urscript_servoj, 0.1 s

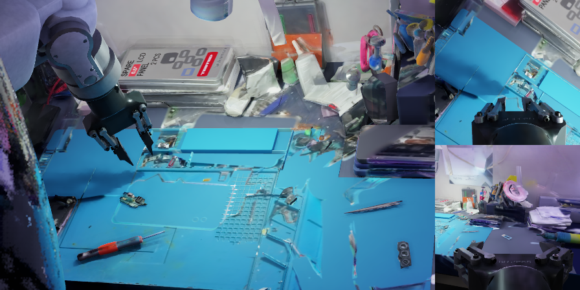R joints -105 71 31 128 13 -15 -1, 424 -217 115, 95 16 -27, 17 -99 1, 102. L joints -17 -55 77 -46 -166 36 -55, 688 328 47, 20 1 -98, 56 -82 11, 31. Camera -114 -196 852, 67 33 -66, 24 -94 -23
servoj([-1.8266, 1.2451, 0.5416, 2.2275, 0.2352, -0.2538, -0.0203]) # right
rq_move(0) # right
servoj([-0.3034, -0.9562, 1.3496, -0.8006, -2.9037, 0.6295, -0.9624]) # left
rq_move(177) # left

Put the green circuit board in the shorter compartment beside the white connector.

servoj([-0.2091, -0.9345, 1.1084, -0.8084, -2.9070, 0.5363, -1.1574]) # left
rq_move(176) # left
